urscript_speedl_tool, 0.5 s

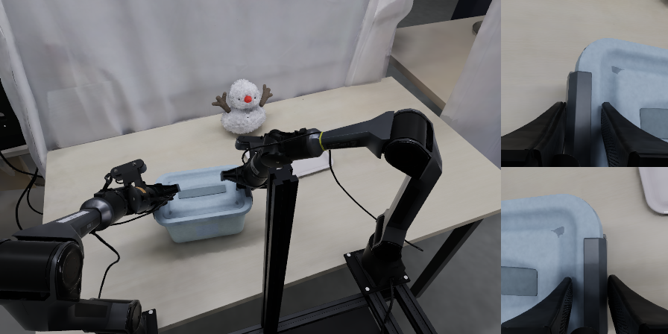R -15 701 603, -30 90 33, 95 24 21, 31. L -244 703 565, 7 75 66, 95 -26 19, 31. Camera 838, 0 72 69, 100 0 0

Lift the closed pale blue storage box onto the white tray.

speedl(in_tool([0.001, 0.000, -0.001, 0.01, 0.00, 0.01]), a=5) # right
rq_move(255) # right
speedl(in_tool([-0.001, -0.003, 0.000, 0.01, -0.01, 0.01]), a=5) # left
rq_move(255) # left
